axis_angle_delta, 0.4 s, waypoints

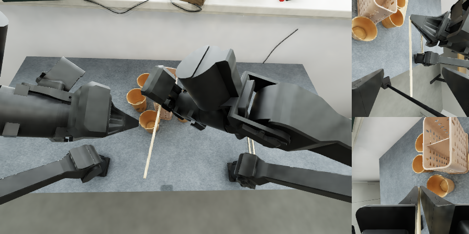R 156 20 243, 49 61 -62, -8 -68 -73, 2. L 59 98 297, 17 -68 -72, -10 -73 67, 86. Camera -27 -2 546, 41 -3 -91, 4 -100 5

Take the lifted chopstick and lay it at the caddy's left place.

right gripper: 0.0
left position: -0.2 -5.7 -6.1; rotation: 0.70 0.29 0.65 1.1; gripper: 8.6
